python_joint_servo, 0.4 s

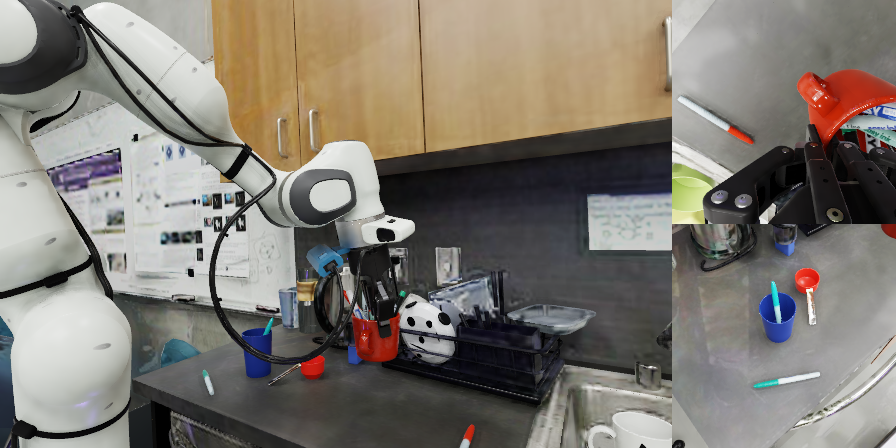R joints -17 -21 -9 -147 -2 138 17, 420 -199 171, 20 -5 -98, 68 73 10, 9. Camera -180 -543 372, 81 59 -1, 59 -81 -5
arm.servo_j([-0.293, -0.373, -0.161, -2.563, -0.034, 2.406, 0.301])
arm.gripper.move(0.009)

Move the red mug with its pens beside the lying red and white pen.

arm.servo_j([-0.320, -0.282, -0.254, -2.555, -0.035, 2.506, 0.173])
arm.gripper.move(0.000)
